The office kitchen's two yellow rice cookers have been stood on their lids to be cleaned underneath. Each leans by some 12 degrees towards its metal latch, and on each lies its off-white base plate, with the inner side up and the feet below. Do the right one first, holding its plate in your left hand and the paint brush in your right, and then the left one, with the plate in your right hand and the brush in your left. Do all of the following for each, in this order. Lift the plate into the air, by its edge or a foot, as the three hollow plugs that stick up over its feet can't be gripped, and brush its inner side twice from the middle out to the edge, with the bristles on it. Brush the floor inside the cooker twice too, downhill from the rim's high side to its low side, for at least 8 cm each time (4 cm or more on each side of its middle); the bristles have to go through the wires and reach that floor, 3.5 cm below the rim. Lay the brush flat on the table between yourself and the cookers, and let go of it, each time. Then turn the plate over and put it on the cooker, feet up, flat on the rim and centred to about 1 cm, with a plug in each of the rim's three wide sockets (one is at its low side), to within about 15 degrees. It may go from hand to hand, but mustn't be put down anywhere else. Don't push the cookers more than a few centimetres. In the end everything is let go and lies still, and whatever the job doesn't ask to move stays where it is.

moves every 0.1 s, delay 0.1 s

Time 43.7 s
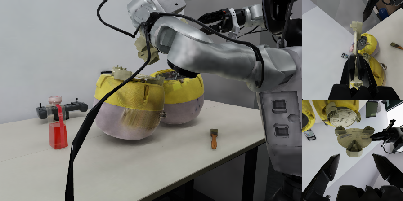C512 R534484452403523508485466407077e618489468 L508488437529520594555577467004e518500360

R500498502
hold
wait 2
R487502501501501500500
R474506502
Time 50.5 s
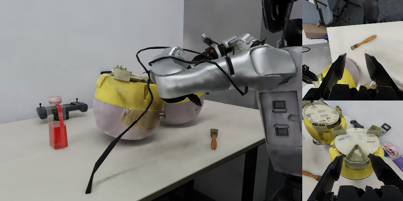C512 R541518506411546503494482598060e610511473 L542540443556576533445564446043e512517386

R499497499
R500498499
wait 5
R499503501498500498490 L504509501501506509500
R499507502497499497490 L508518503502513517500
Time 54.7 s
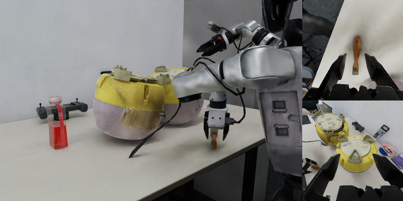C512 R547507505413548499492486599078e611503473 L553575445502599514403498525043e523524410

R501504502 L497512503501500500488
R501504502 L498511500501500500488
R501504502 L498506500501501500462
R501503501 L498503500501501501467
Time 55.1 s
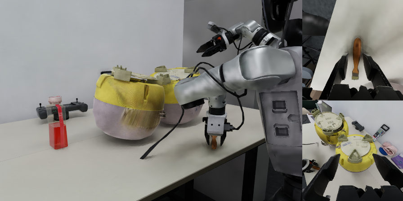C512 R547508506413549500492486599078e611503473 L553578445504599514403500525018e525527410

L497503499500500502482
L497503499500499502483
L497503499500499502483
L497503499
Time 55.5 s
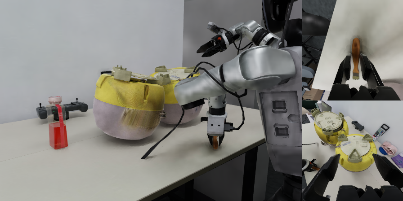C512 R548508506413549500492486599078e611503473 L553578445504599515403500526018e525527410

L497503499
L497503499
L497503499
L497490500
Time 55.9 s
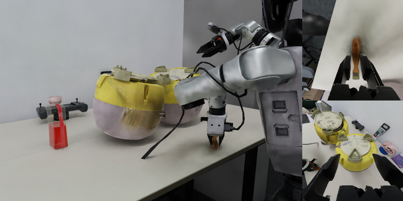C512 R548508506413550500492486599078e611503473 L553578445504599515403500526018e524526410

L497478500
R489503490508495496500 L497463492497498496490
R477506479516490492500 L495457484494496492490
R462509463529485489482 L485456463490491485490
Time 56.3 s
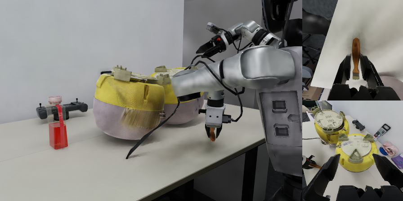C512 R545510503416554499486480597078e609503473 L549568444502599513402499522018e520519406

R452509453538481488482 L480457447487487479490
R449509446545480492473 L476457438489484479490
R449508445547481497482 L479454440493484481490
R453506443547484506473 L478450447500481487490
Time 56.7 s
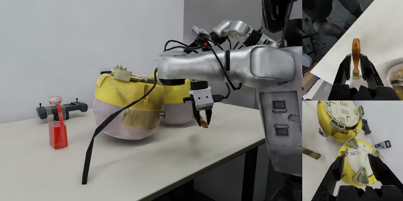C512 R527514484421561507461441570045e602504472 L537552425520598505402520498018e513506388

R454502441545484513481 L476446454506477492490
R463500445538487519487 L474440475514469493490
R470501449531489521500 L472437493520463492490
R481498461521493519500 L470435513522458486490
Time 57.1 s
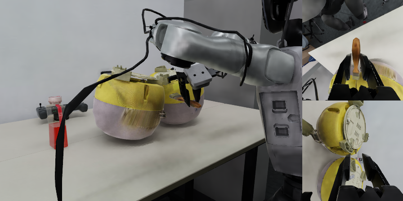C512 R513516463410540515464411527024e593508470 L526531414519594528410528467018e516496367

R488496470515495517500 L467434523523456482490
R494495486508498511500 L469433531521457473490
R497495495504500506500 L468433533519458468490
R498494500502501503500 L475435537516463460490
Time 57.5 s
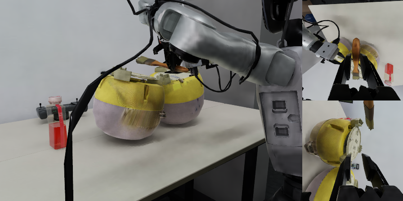C512 R510516455405527514475404515023e589512469 L514508424517578561446559440018e518493363

R499495500 L479437538514467455490
R499494500 L485440538511472451490
R498493500 L488443537508476448490
R498494500 L492446535504480446490
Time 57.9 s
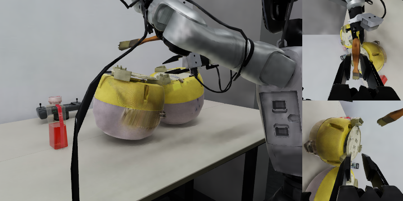C512 R510517455405527515475404515023e589512468 L509488438529556578506580440018e516490373

R498494500 L494449533502482445490
R498493501 L498456526498485449490
R498493501 L499463520496488452490
R498493501 L501473512495492462490
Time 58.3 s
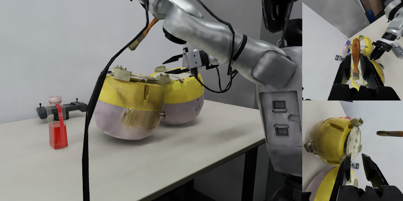C512 R510517455405527514475404515023e589512468 L509472450542536583560558445018e518484385

R499493501 L501480507496494470490
R499493501 L501485503497496478490
R499494500 L503488502498498483490
R499494501 L502492500499499490490
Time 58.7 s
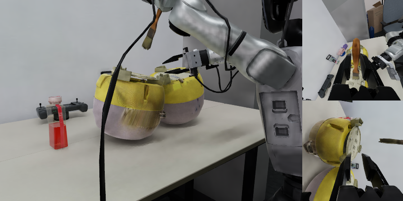C512 R510517455405527514475404514023e589512468 L510467452547526584577534447018e521481391

R499494501 L501496499500500495490
R499494500 L501498499
R499495501 L501498500
R499495501
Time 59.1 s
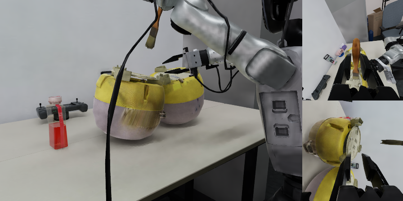C512 R510517455405527515475404514023e589512468 L510466452548524585579531447018e522480393

R499495500
R499495501
R499495501
R499495500
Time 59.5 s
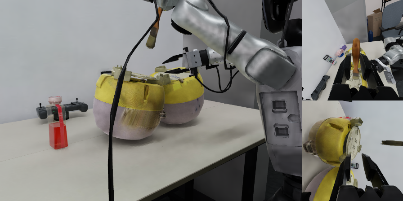C512 R510516455405527515476404514023e589512468 L510466452548524585579531447018e522480393

R499495501
R499495501
R499495500
R499495501
R495502499501500507500 L507500508500499501490
R492510497502500512500 L513500516500499502490
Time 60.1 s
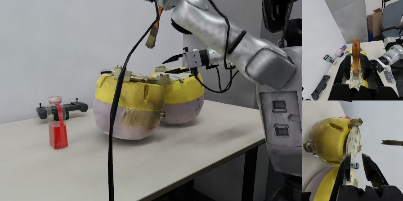C512 R509516455404524515478404514023e588514468 L510466453547524585579531448018e522480393

R489517496503501515500 L530502529499501502490
R489517496504502516500 L540503537498502501490
R491513497503501514500 L550506541498505499490
R493510497503501512500 L553506541499506497490
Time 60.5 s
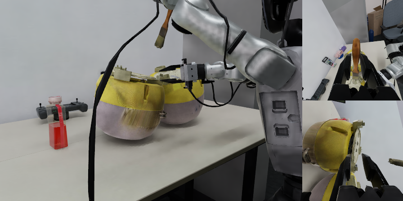C512 R506524453402509516493401513023e587523465 L523467465548528583577532445018e523480396

R490503499503501508500 L554504538501506496490
R487498500502500504500 L553504536502506496490
R486496504 L546502531503504495490
R485494503 L539501526504503494490
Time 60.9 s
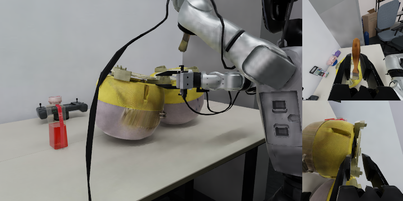C512 R502526453401503516499401510023e586526463 L543470479556526578573530438018e527481404

R486494502 L528499518504501495490
R487495502 L521498514504501496490
R492497502500500501486 L510496507503500497490
R496498501500500501486 L502496503502500498490
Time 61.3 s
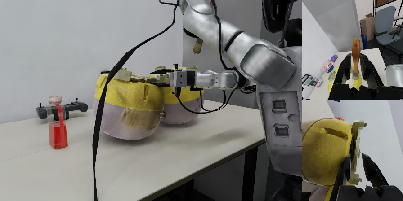C512 R498525454401502516499401510017e584525462 L553471485559522578572529437018e529482408

R499497500500500501492 L497496500
R499496499 L496496500
R499496499 L497497499
R499496499 L497497499
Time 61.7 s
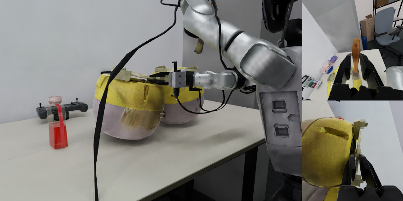C512 R498525454401502516499401510008e583525462 L552471485559521578573528437018e530482409

R499496499 L497497499
R500495498500500505500 L497497499
R501493498501501509500 L497497500
R502493499501501511492 L497497500
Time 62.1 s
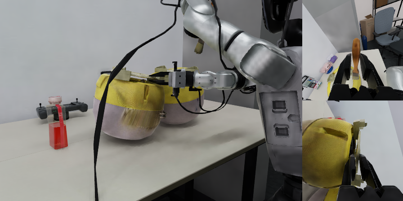C512 R498524453401499517503401511008e583526461 L553471485559521578572528437018e530482409

R502492500502501512492 L496497500
R501497499501500507500 L497497500
R500499499501500503500 L497497500
R503483500501500504500 L497497499
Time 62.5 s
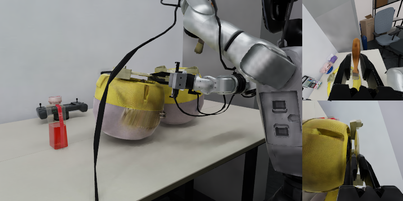C512 R499523454402489517512401509004e584528461 L553471485559521578572528437018e530482409

R506469501502501506497 L497497500
R522469513507497511497 L497497500
R536479524511494513497 L496497500
R553494532513492512497 L497497499
